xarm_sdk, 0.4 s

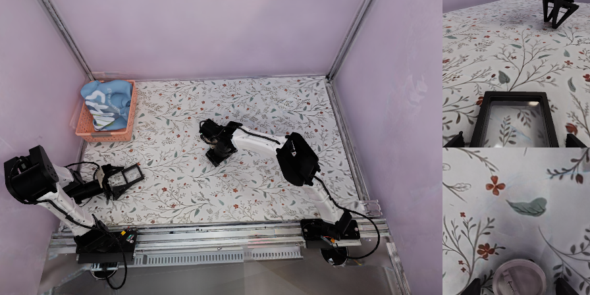R 322 -6 14, 18 15 -97, 65 -76 0, 62. L 245 364 26, 46 -85 -26, -88 -48 1, 83. Camera -180 9 995, 49 -3 -87, -5 -100 0
right.set_servo_cartesian([322.3, -6.3, 14.0, -179.9, -13.6, 40.5])
right.set_gripper_position(555)
left.set_servo_cartesian([245.3, 364.4, 26.2, 177.1, -75.0, -58.8])
left.set_gripper_position(749)

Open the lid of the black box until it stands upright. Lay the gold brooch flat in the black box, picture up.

right.set_servo_cartesian([322.3, -6.4, 14.0, -179.9, -13.8, 40.5])
right.set_gripper_position(439)
left.set_gripper_position(641)
